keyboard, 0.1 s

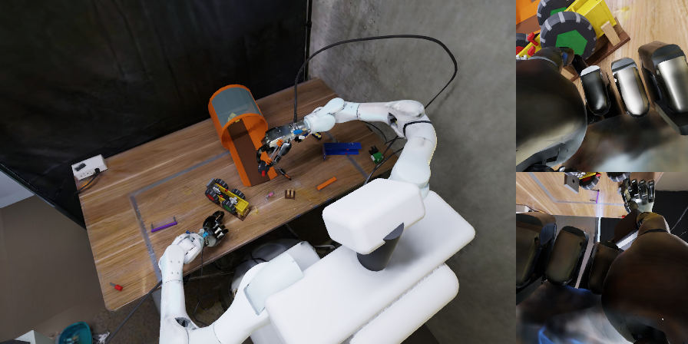R 30 978 687, -39 60 -70, 90 40 -16, 34, tips 34 -136 244, 36 -181 245, 32 -137 143, 51 -142 133, 63 -143 118. L -151 1177 571, 56 0 83, 17 98 -11, 0, tips -35 161 227, -36 167 227, -17 148 143, 1 156 132, 19 160 122. Camera 1249, 0 83 55, 100 0 0

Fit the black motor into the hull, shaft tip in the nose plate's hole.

R> x34
